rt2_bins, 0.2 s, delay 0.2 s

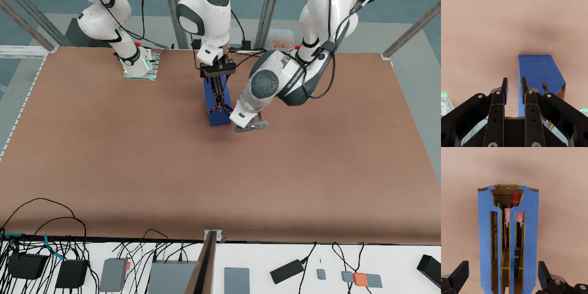R 281 7 262, 0 0 -100, 18 -98 0, 89. L 456 120 240, -26 -5 -96, 19 -98 0, 24. Camera 839 28 932, -32 0 -95, -2 100 1

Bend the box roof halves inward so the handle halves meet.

0 128 128 110 128 128 128 0 128 128 128 128 128 128 186
